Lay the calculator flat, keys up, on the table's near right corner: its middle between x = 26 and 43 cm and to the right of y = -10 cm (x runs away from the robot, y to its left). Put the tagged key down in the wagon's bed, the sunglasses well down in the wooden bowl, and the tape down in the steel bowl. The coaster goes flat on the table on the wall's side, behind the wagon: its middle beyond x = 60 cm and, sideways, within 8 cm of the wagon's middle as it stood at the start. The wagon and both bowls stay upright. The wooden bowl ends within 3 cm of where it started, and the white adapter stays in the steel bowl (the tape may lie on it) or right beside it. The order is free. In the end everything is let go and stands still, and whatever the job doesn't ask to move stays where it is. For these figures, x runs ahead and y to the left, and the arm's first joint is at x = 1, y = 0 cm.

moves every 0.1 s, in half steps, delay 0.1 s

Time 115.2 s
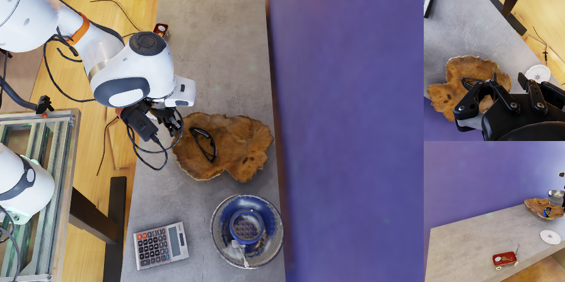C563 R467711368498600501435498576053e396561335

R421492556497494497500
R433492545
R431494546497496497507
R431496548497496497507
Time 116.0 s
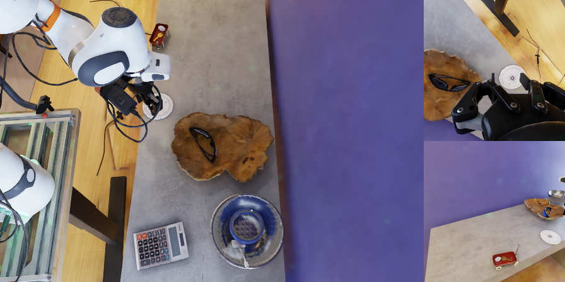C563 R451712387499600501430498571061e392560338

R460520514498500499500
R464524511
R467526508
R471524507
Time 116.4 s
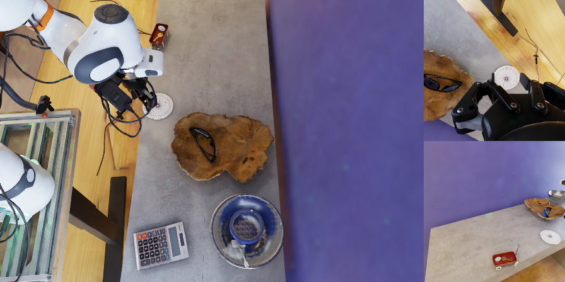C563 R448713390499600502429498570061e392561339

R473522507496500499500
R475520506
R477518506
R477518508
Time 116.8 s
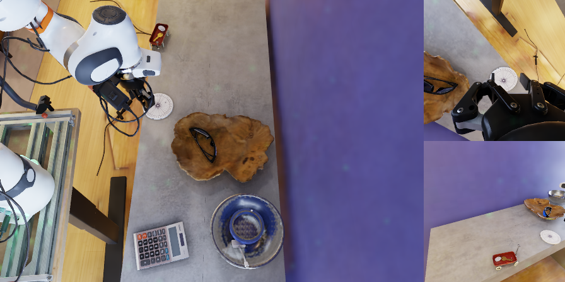C563 R445716392499600501429498570061e394562341

R481514505
R484510500
R487506497
R491504496
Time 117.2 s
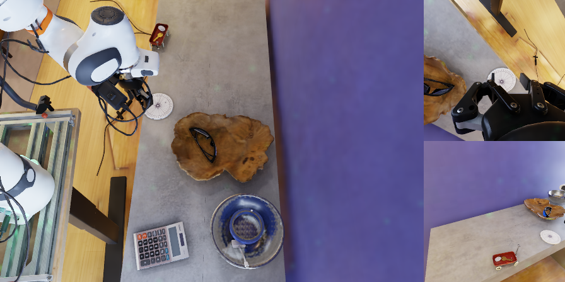C563 R444717393499600501429498570061e395562342

R491504496
R491504496
R491504496
R491504496
R491504496
R491504496
R491502496
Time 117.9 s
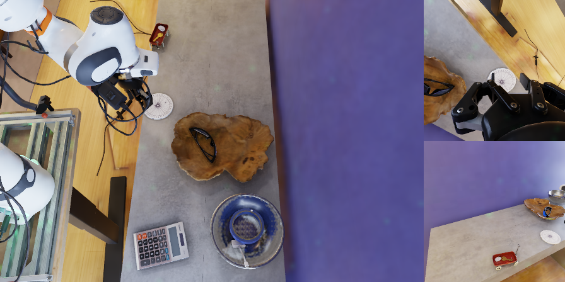C563 R444718393499600500429499570061e395562342

R493500496
R497500495
R499498494
R499498494
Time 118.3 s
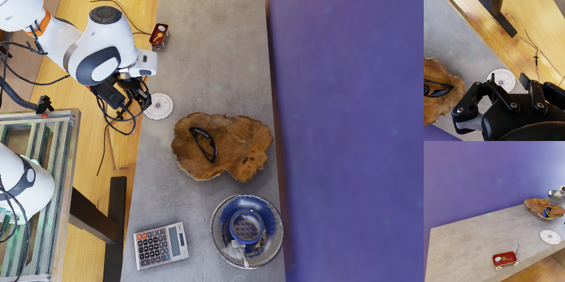C563 R443718393499600500429500570061e395562343

R499498494
R499498494
R499498494
R499498494
R499498494
R501498496
R501496498
R501496498
R502496500
R502496500
R502496500
R502496500
R502496500
R502496500
R501522498
R501546498
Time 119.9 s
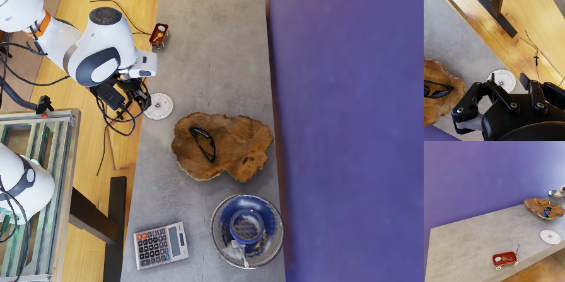C563 R443718393499600500429500570061e396563343

R500570498
R498584500
R499576504
R501568506
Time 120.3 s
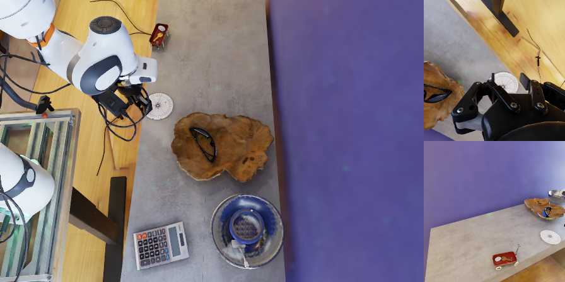C563 R443725391501600500429500570061e400565346

R507558511
R509552512
R509542512
R509538510
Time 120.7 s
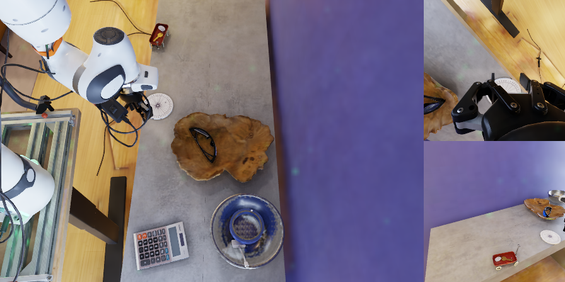C563 R442732391500600500429500570061e406569351

R508534508
R510534508
R508528508
R508530508
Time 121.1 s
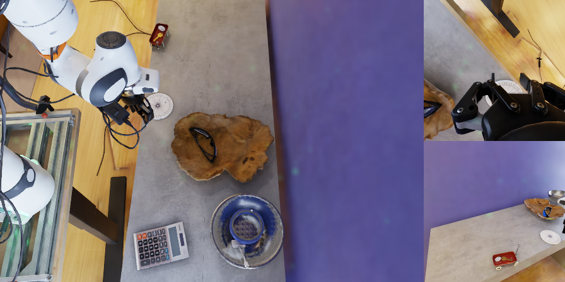C563 R442735391500600500429500570061e408571353

R508530508
R508528508
R508524506
R506520507
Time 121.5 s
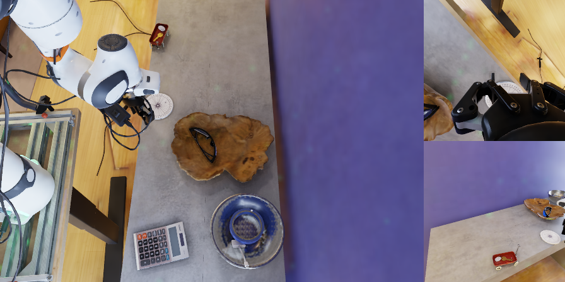C563 R442737391500600500429500570061e410573355

R506516507
R506514507
R508512508
R508512506
R508512506
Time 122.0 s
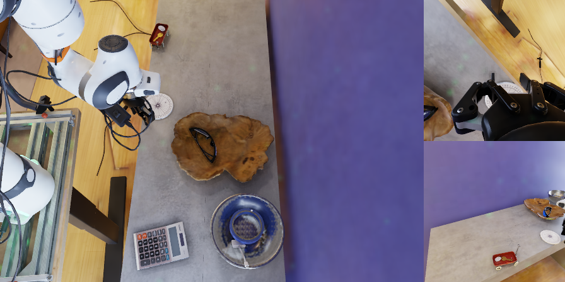C563 R443738392500600500429500570061e410573356

R505510505
R503510503
R503508503
R503508503
R503508503
R503508503
R503508503
R503508503
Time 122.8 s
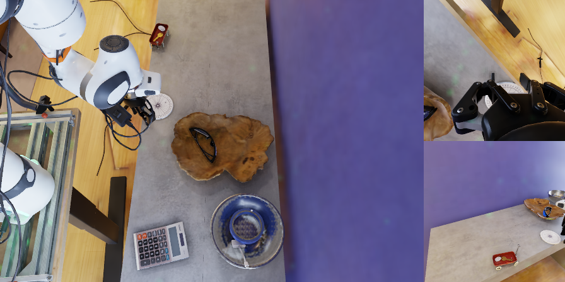C563 R443738392500600500429500570061e411574356

R503506503
R502504501
hold
hold
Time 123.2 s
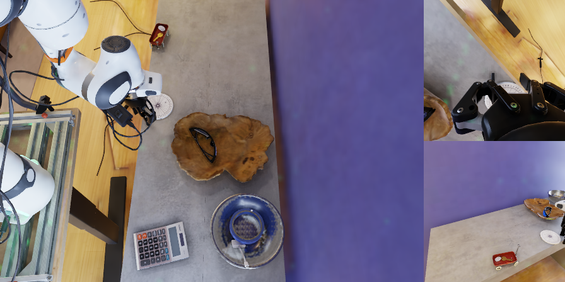C563 R443740392499600500429500570061e412575357

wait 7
R503498503
R506498507
R511498512
R514498515
R517500519
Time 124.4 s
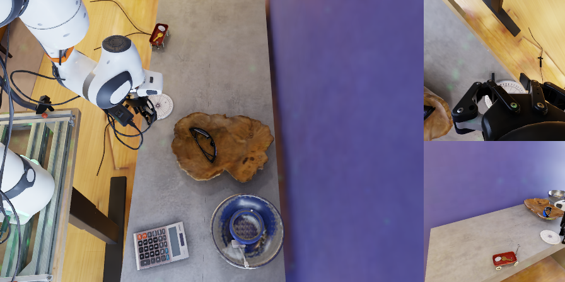C563 R444739393500600500429500570061e412575357

R517502519
R517504520
R518506522
R521506526
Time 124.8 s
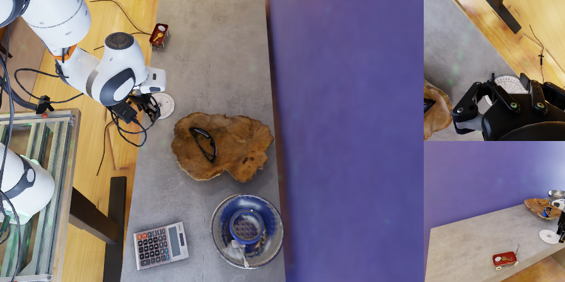C563 R447739396501600501429500570061e412575357

R524508529
R524508531
R527508533
R527510533
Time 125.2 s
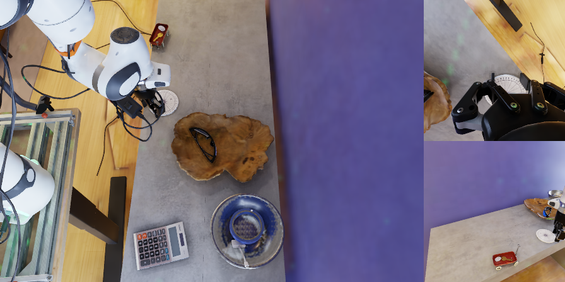C563 R451738400502600500429501570061e413576358

R527512533499500504500
R527512533
R526514531
R526514531
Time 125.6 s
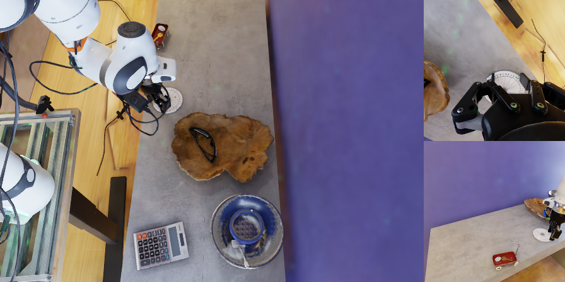C563 R456738404503600501428501570061e414578359

R527514533499502506500
R527514533499502506500
R525514533499502506500
R525514533499500506500
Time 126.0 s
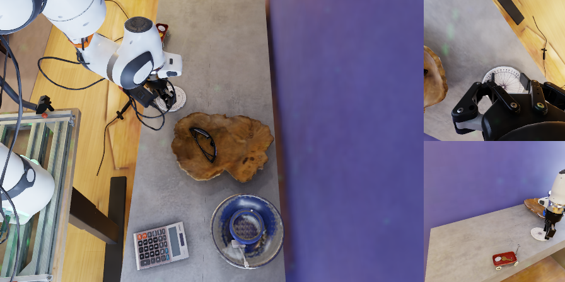C563 R460738408503600501429502570061e416579360

R525514533499500506500
R525514533499500506500
R525514535499500506500
R525516535501500506500
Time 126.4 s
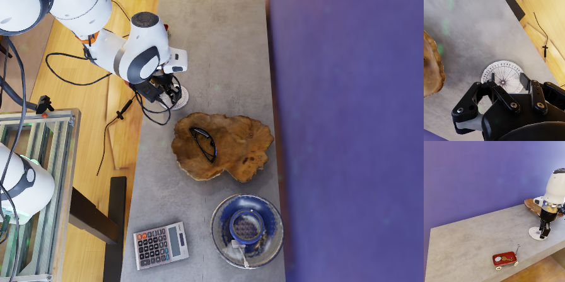C563 R465738413504600501429502570061e417581362

R525516535502500508500
R525516535502500508500
R525516535500500508500
R525514535499498506500
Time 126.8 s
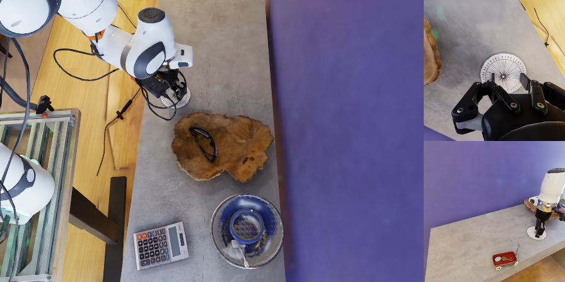C563 R469738417504600502429502571061e419583363

R525516535499498506500
R523516536501498506500
R523516536501498506500
R524516537502498508500
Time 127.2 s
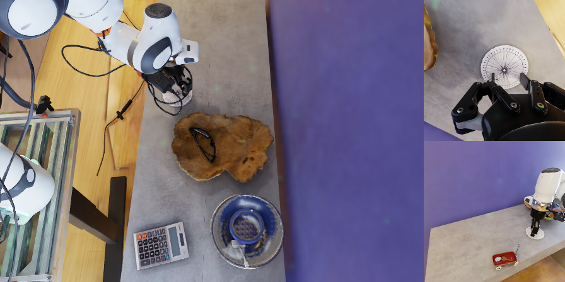C563 R473738421505600502429502571061e420586364

R524516537500498508500
R524516537500498508500
R524516537502498508500
R524516537502498508500
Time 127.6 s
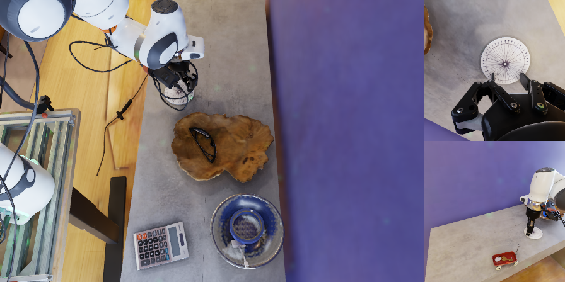C563 R478738425506600502429502571061e422588365

R524516537502498508500
R524516537501498506500
R524516539501498506500
R522514540501498506500
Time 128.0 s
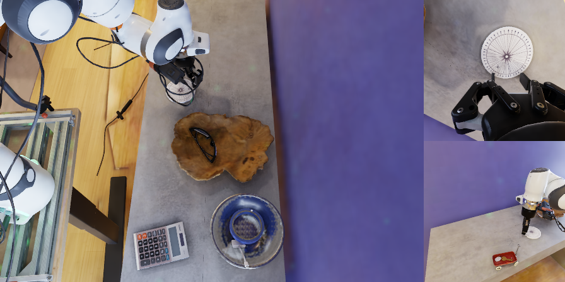C563 R483738430506600503429502571061e424591367

R522512540502498508500
R523510542502496508500
R523508542502496508500
R523508542503498505500
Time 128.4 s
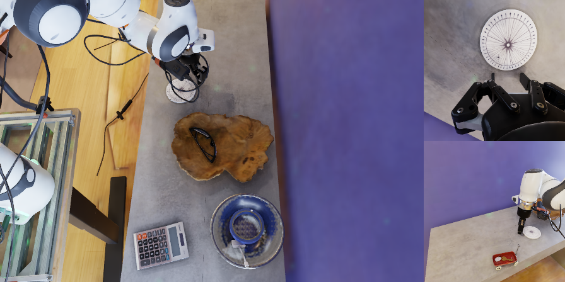C563 R486739434507600503429502571061e425594368

R523508542503498505500
R522508540501498506500
R523508542502498508500
R523508544502498508500
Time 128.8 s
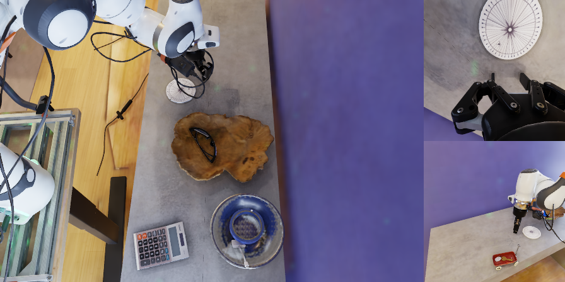C563 R491739438508600504429503571061e427598370

R523508544504496507500
R523508544503496505500
R523508542503496505500
R521508542501498506500
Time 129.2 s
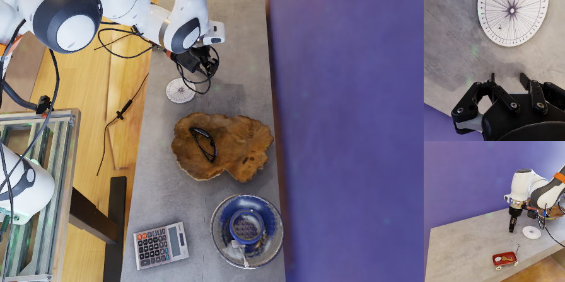C563 R495739442509600505429502571061e428601371

R521508544502498508500
R521506544504498507500
R524506546503498505500
R523508544503496505500
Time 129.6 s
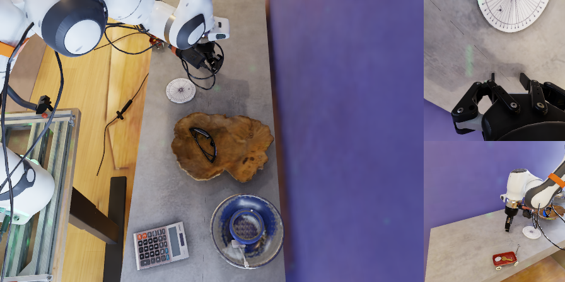C563 R499738447509599506429503571061e429605373

R523508544503496505500
R523508544504496507500
R524508546504498507500
R524508546504498507500
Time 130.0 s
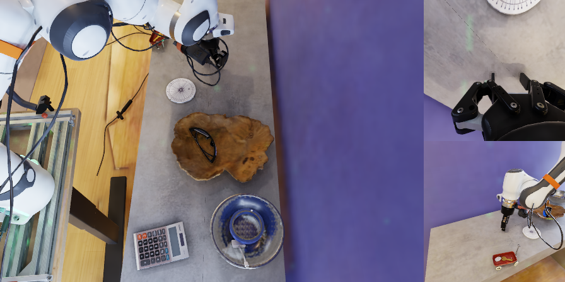C563 R504738451510599506429503571061e430609374

R524508546503496505500
R522508546503496505500
R519508545504496507500
R515508537504496507500
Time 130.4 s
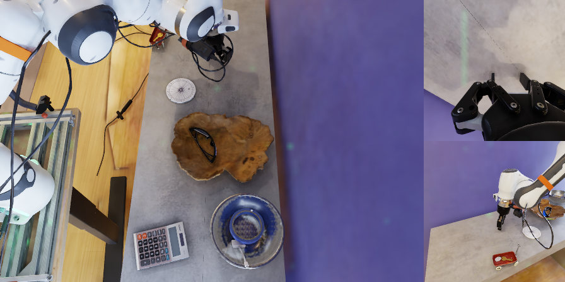C563 R508738455511599507429503571061e431614376

R512508534504496507500
R510508531504498507500
R507506529504498507500
R507506529504498507500
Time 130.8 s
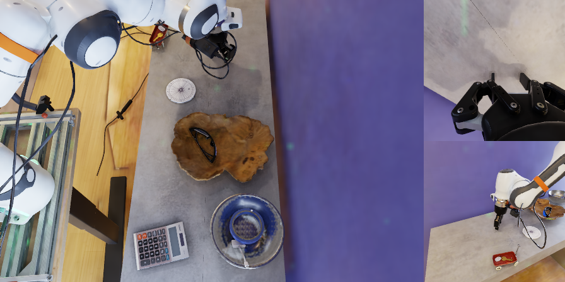C563 R511739458512599508429503571061e432619377

R502506524504496507500
R501506522504496507500
R501506522504496507500
R498504519502496508500
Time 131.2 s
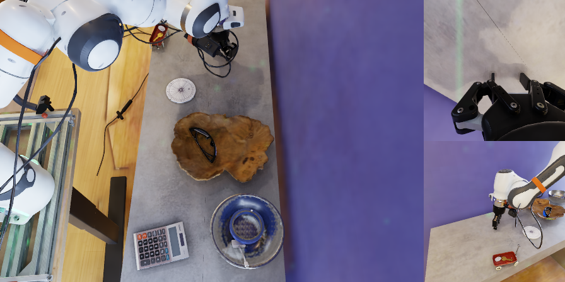C563 R513739460513599508429503571061e432621377

R494504518502496508500
R491504515502496510500
R491504513502496510500
R493504512504498509500
